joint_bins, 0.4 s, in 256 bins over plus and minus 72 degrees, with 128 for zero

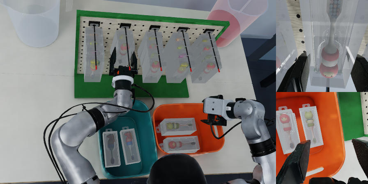R joints -99 -98 72 -5 35 25 78, 285 -217 207, 29 36 -89, 96 -13 26, 60. L joints -99 47 -92 3 88 19 -55, 454 59 274, 99 -5 9, 5 100 2, 49. Camera 8 211 978, 39 -24 -89, -7 -97 23

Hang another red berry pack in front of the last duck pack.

128 128 128 128 128 128 128 185 128 128 128 129 128 128 128 23
